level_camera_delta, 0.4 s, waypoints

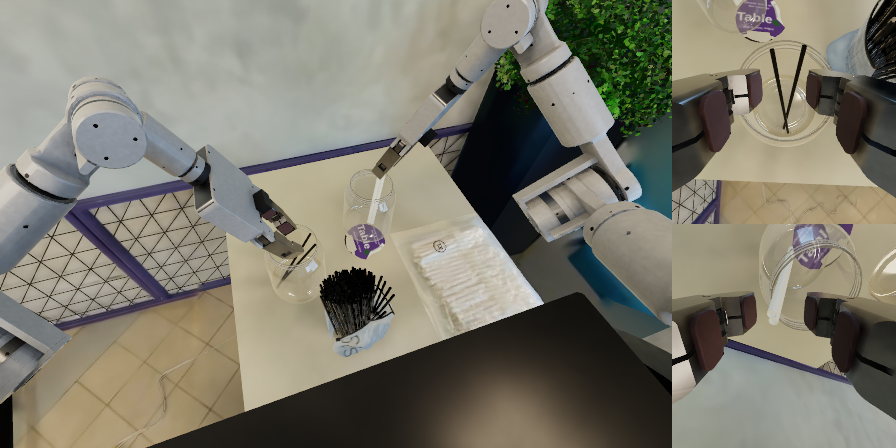R 136 606 658, -38 91 15, -62 -13 -77, 63. L -104 628 428, 44 89 14, 29 1 -96, 59. Base. Head -19 55. Camera 820, 0 80 60, 100 0 0

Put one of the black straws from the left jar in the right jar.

R494513503498500498479 L513521500500501500490 B500500502 E500500
